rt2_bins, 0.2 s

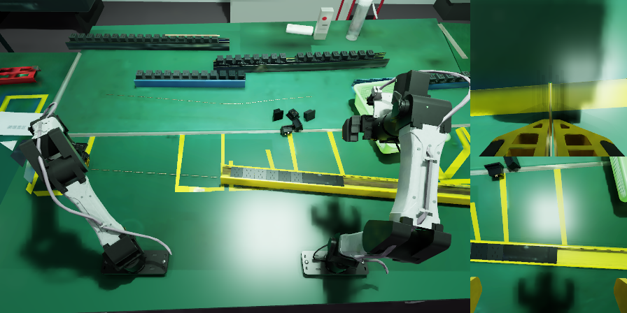R 277 -362 314, 48 -3 -88, -4 -100 1, 94. L 340 572 20, -2 0 -100, 100 -7 -2, 1. Camera -187 7 907, 55 -1 -84, 0 -100 1

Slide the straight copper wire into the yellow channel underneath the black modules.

0 128 128 128 128 128 128 0 127 126 128 128 129 128 255
